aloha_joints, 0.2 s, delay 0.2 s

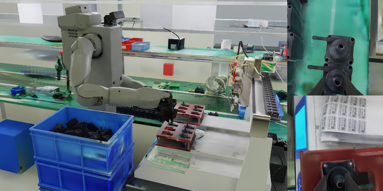R joints -45 -54 58 89 -12 -24 66, 598 -220 290, 3 50 -87, 100 -6 0, 22. L joints -31 26 1 -111 38 42 -17, 378 349 90, 56 4 -83, 9 -100 1, 22. Camera 972 -1714 1017, -33 88 -34, 94 35 0
[-0.533, 0.452, 0.011, -1.929, 0.657, 0.736, -0.303, 0.25, -0.788, -0.941, 1.008, 1.558, -0.213, -0.427, 1.151, 0.24]

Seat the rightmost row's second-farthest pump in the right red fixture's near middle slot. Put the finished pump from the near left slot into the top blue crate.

[-0.529, 0.456, 0.003, -1.926, 0.654, 0.733, -0.300, 0.00, -0.793, -0.936, 1.011, 1.555, -0.204, -0.433, 1.153, 0.00]
